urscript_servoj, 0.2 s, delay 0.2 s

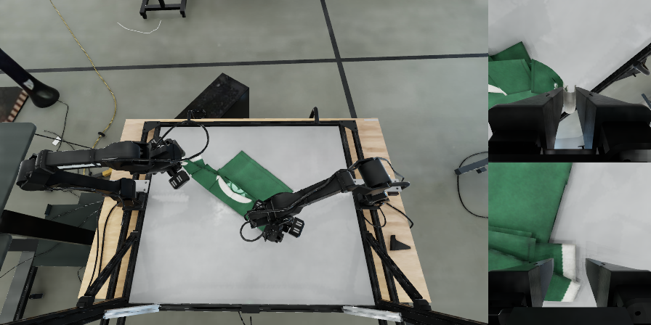R joints 14 118 79 -52 1 -49, -84 -97 20, 1 -2 -100, -46 -89 1, 35. L joints 12 59 47 -57 -23 -19, 106 261 159, 44 -25 -86, 77 59 23, 11. Camera -248 7 915, 42 2 -91, 0 -100 -2
servoj([0.2474, 2.0526, 1.3868, -0.9059, 0.0127, -0.8614]) # right
rq_move(143) # right
servoj([0.2024, 1.0375, 0.8155, -1.0010, -0.4041, -0.3284]) # left
rq_move(219) # left

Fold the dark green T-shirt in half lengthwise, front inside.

servoj([0.2474, 2.0625, 1.3968, -0.9069, 0.0127, -0.8613]) # right
rq_move(255) # left
